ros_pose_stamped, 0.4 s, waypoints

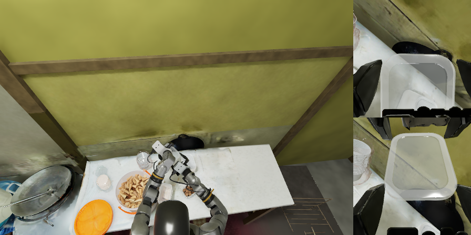R 398 -9 210, 83 53 -19, 55 -69 47, 77. L 456 55 238, 76 17 -63, 56 -67 49, 81. Camera -81 0 1132, 66 -1 -75, -1 -100 1
right_pose: {position: {x: 0.3979, y: -0.0094, z: 0.2098}, orientation: {x: -0.664, y: -0.394, z: -0.635, w: 0.021}}
right_gripper: {position: 0.0768}
left_pose: {position: {x: 0.4565, y: 0.0554, z: 0.2385}, orientation: {x: 0.811, y: 0.397, z: 0.418, w: 0.099}}
left_gripper: {position: 0.0811}

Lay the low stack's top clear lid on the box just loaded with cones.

right_pose: {position: {x: 0.3960, y: -0.0120, z: 0.2097}, orientation: {x: -0.667, y: -0.390, z: -0.634, w: 0.028}}
right_gripper: {position: 0.0678}
left_pose: {position: {x: 0.4586, y: 0.0696, z: 0.2555}, orientation: {x: 0.814, y: 0.394, z: 0.417, w: 0.096}}
left_gripper: {position: 0.0818}
